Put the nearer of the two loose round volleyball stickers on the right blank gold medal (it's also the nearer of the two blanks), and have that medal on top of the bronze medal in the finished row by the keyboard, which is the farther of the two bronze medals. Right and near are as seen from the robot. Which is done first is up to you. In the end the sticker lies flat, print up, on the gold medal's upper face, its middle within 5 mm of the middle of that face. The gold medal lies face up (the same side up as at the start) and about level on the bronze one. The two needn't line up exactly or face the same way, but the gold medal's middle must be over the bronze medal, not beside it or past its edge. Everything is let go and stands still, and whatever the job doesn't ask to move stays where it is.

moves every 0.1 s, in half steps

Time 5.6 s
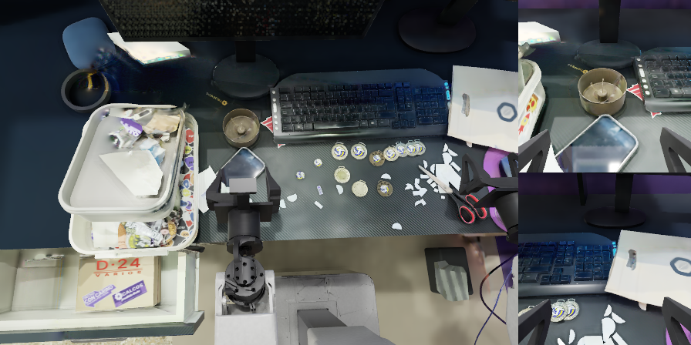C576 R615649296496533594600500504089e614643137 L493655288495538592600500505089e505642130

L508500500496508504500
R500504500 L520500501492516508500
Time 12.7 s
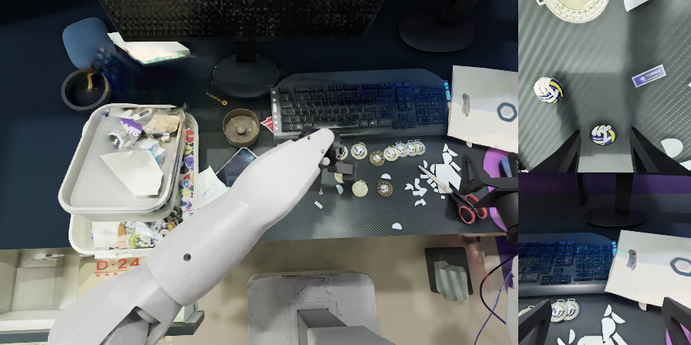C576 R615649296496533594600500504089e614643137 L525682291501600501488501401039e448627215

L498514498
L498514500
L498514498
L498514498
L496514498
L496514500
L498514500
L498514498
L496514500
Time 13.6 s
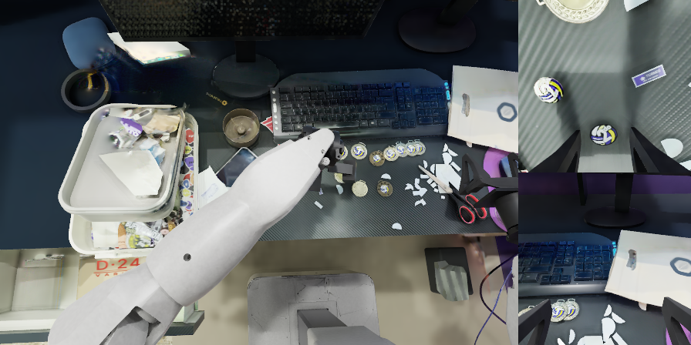C576 R615649296496533594600500504089e614643137 L525682291501600501488501401039e448627215

L496514500502500502477
L498514498502500502477
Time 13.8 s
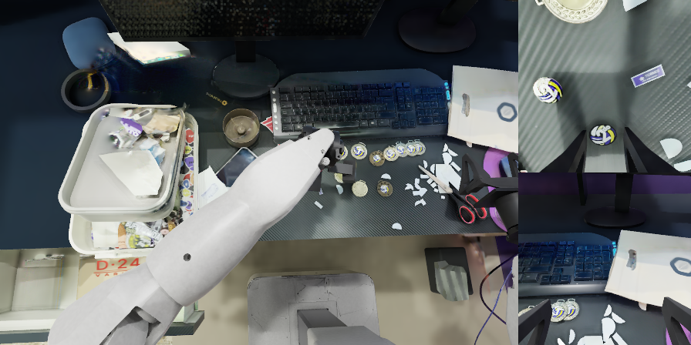C576 R615649296496533594600500504089e614643137 L525682291501600501488501401025e448627215

L498514498502500502487
L498512496
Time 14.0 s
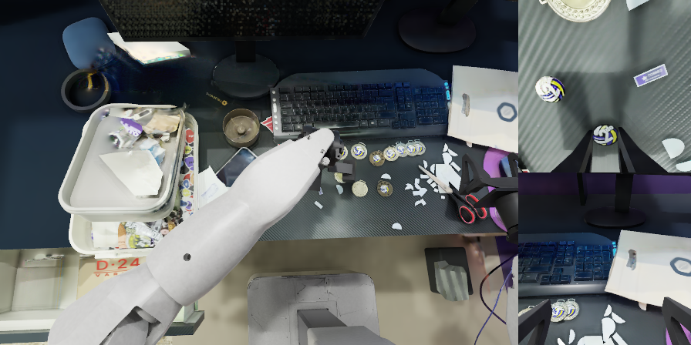C576 R615649296496533594600500504089e614643137 L525682292501600501488501401020e448627215

L496512496
L498512496
L500500496500500502507
L498490496
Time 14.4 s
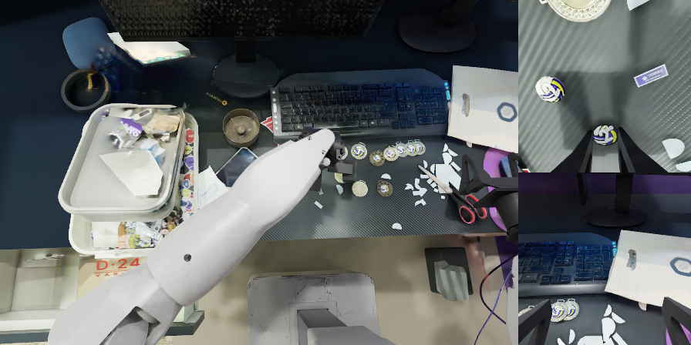C576 R615649296496533594600500504089e614643137 L525682291500600502488502401020e448627215

L520472493500508500500
L544456490500514500500
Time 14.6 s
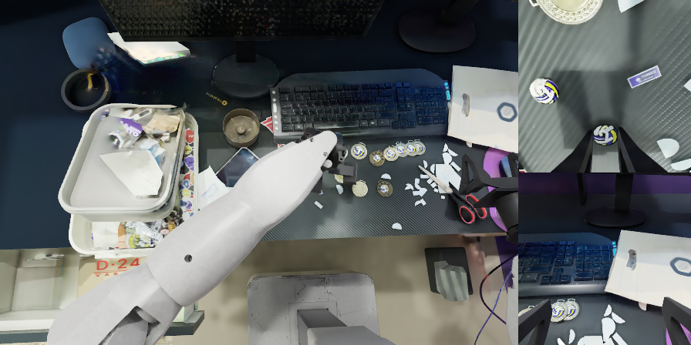C576 R615649296496533594600500504089e614643137 L526681290499600500486500401020e448626216

L566458491500516498500
L578464497502516496500e526488551
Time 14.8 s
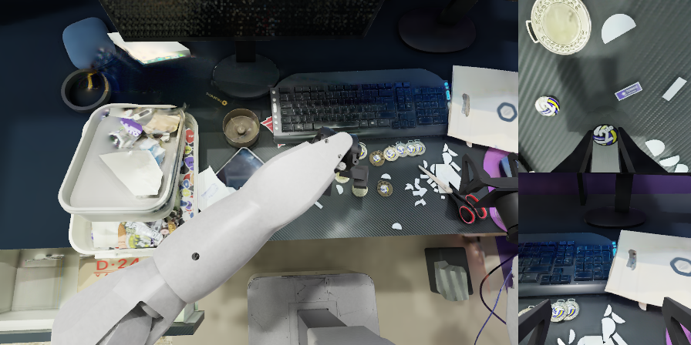C576 R615649296496533594600500504089e614643137 L532678289498600500481500402020e450626220

L580474494502516498500e528488551
L576478493502516498500
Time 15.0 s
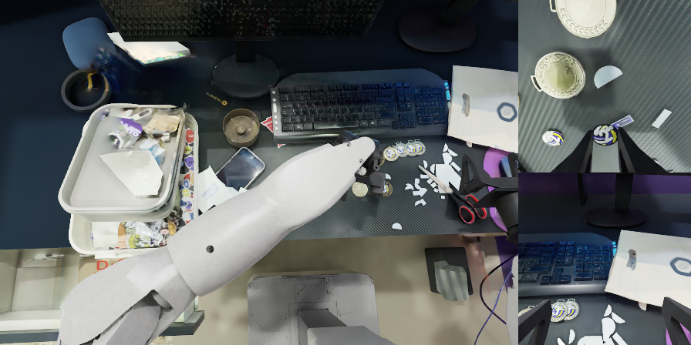C576 R615649296496533594600500504089e614643137 L540677287499600500475500403020e453625224

L570478503504512498500
L562488497500512498500
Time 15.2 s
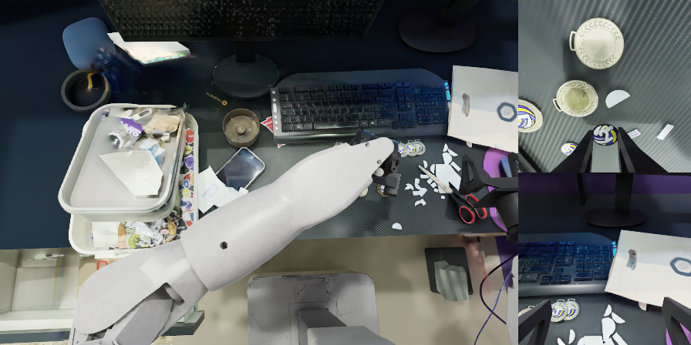C576 R615649296496533594600500504089e614643137 L544675287499600502473502404020e456626226

L552492492498510498500e524492535
L528492499e509484528
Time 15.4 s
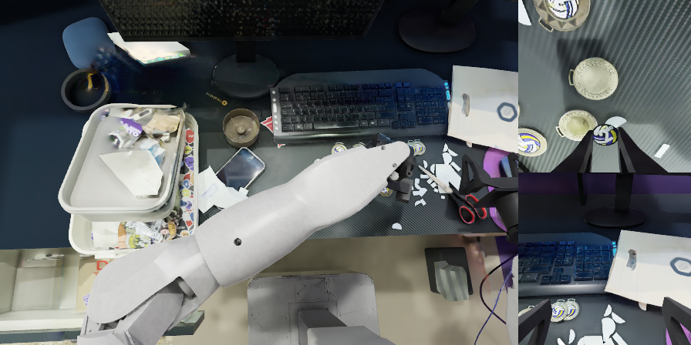C576 R615649296496533594600500504089e614643137 L551676285500600501468501405020e459626229

L520492507502504500500
L515496513504504500500
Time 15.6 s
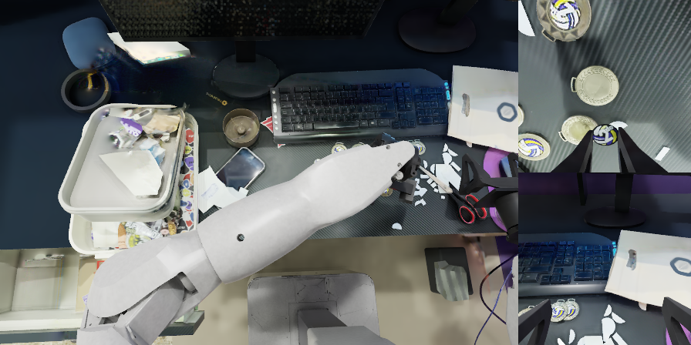C576 R615649296496533594600500504089e614643137 L552676285500600501467501405020e460625231

L522500503
L524502497500506500500e509492518
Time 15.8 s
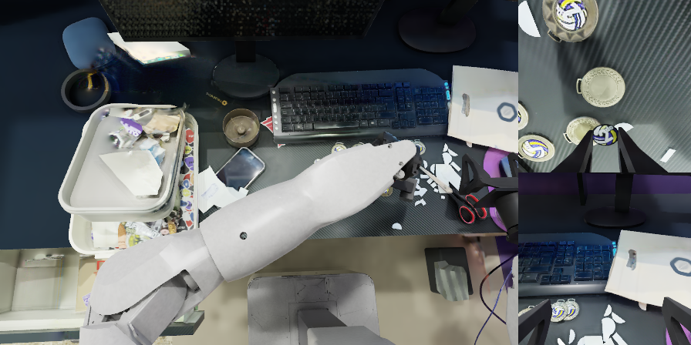C576 R615649296496533594600500504089e614643137 L554677285500600501466501406020e461625232

L522500497e507488522
L516496505
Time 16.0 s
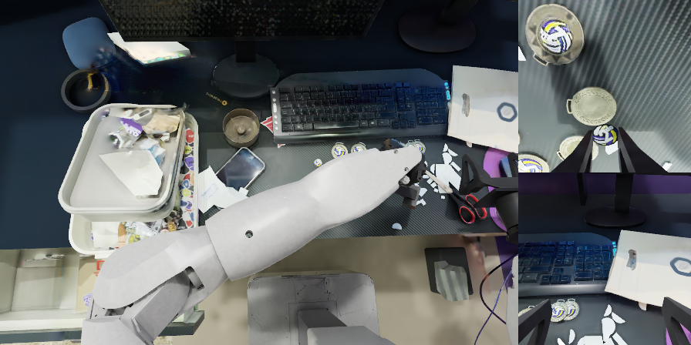C576 R615649296496533594600500504089e614643137 L556678283499600500464500407020e461624233

L514490511502502498500
L516496505
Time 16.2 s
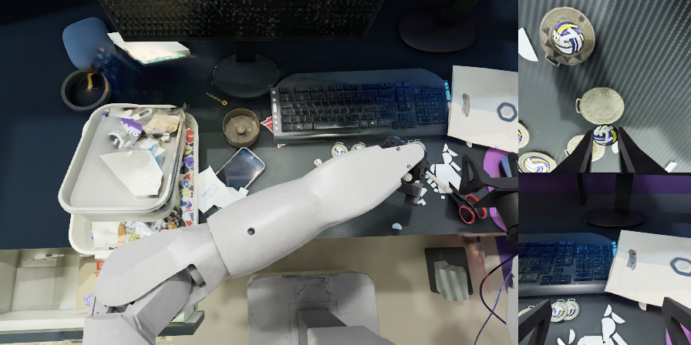C576 R615649296496533594600500504089e614643137 L557678285499600501464501407020e462624234

L512496501
L508496502e501490514
